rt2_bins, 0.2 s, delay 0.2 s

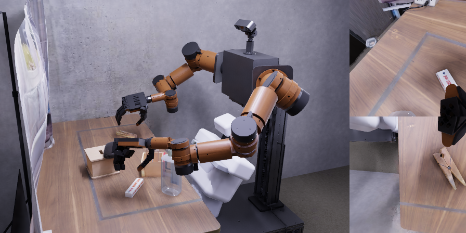R 544 -343 119, -6 -23 -97, -77 63 -10, 101, tips -93 -62 158, -141 -168 151, -116 -189 148, -38 -91 42, -19 -109 35. L 696 296 136, 12 21 -97, 95 -29 6, 69, tips -93 71 152, -115 140 154, -92 160 152, -37 91 42, -18 109 35. Camera 987 1677 902, -32 -88 -34, -94 34 0

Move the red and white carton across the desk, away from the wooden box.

0 128 128 128 128 128 128 85 128 128 128 128 128 128 128 128 128 128 128 128 128 128 128 128 128 128 128 128 128 139 128 128 128 128 128 128 128 128 128 128 128 128 128 128 128
